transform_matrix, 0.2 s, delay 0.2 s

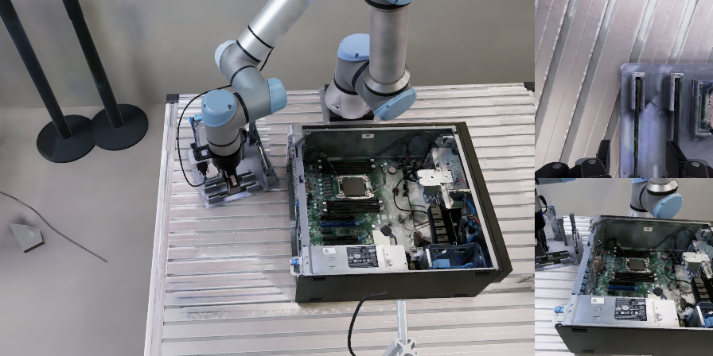R 317 -375 65, 0 0 -100, -96 -29 0, 47. Camera 1026 -316 1158, -55 3 -83, 6 100 0
matrix: 0.287 -0.958 0.003 0.317 -0.958 -0.287 0.002 -0.375 -0.001 -0.003 -1.000 0.065; gripper: 0.047

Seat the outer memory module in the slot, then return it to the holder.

matrix: 0.288 -0.958 0.003 0.317 -0.958 -0.288 0.001 -0.376 0.000 -0.004 -1.000 0.036; gripper: 0.026
